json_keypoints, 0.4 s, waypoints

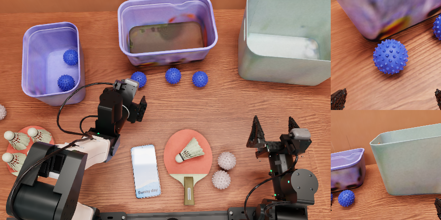R 242 -258 183, 100 0 -3, -1 -99 -16, 93. L 387 134 68, 81 -24 -53, -36 -92 -14, 82. Camera 20 34 893, 35 -1 -94, -3 -100 0
{"right": {"points": [122.0, -257.0, 186.5, 242.4, -201.9, 191.8, 241.4, -313.2, 174.0]}, "left": {"points": [289.6, 162.7, 131.1, 368.7, 87.1, 60.4, 405.9, 180.7, 75.1]}}

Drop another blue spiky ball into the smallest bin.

{"right": {"points": [122.0, -257.0, 186.4, 242.4, -201.9, 191.9, 241.4, -313.2, 174.1]}, "left": {"points": [359.0, 140.3, 89.7, 438.3, 64.6, 19.1, 475.5, 158.4, 34.0]}}
